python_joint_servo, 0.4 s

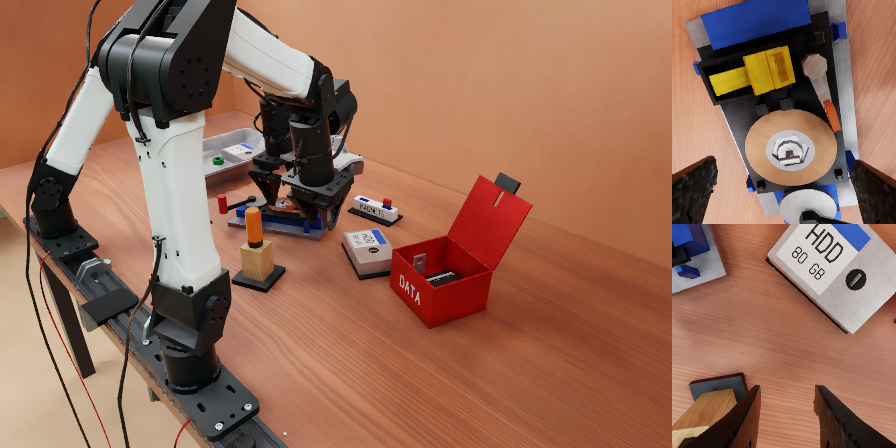R joints 17 92 63 -49 -1 5, 310 -154 113, 20 7 -98, 19 -98 -3, 34. L joints -30 126 101 -62 0 48, 381 40 73, 4 -2 -100, -97 -23 -4, 79. Camera -183 -695 521, 60 62 -50, 72 -70 0
right.servo_j([0.297, 1.605, 1.107, -0.862, -0.010, 0.096])
right.gripper.move(0.034)
left.servo_j([-0.520, 2.197, 1.755, -1.079, 0.006, 0.840])
left.gripper.move(0.079)

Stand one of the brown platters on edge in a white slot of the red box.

left.servo_j([-0.518, 2.254, 1.755, -1.076, 0.005, 0.842])
left.gripper.move(0.080)
